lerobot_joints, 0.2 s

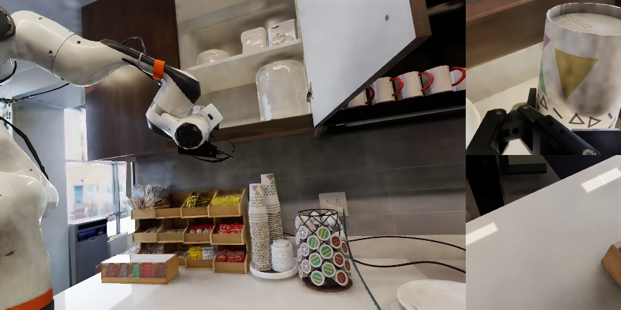R joints -22 -26 11 -144 130 105 -117, 555 95 679, 68 65 33, -73 65 21, 78. Camera -14 -610 449, 71 69 9, 70 -71 -10
{"j1.pos": -21.7, "j2.pos": -25.7, "j3.pos": 11.5, "j4.pos": -144.4, "j5.pos": 130.0, "j6.pos": 105.5, "j7.pos": -117.5, "grip.pos": 89}

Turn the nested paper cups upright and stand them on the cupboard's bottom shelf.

{"j1.pos": -23.3, "j2.pos": -22.3, "j3.pos": 11.4, "j4.pos": -137.3, "j5.pos": 125.3, "j6.pos": 102.7, "j7.pos": -124.9, "grip.pos": 89}
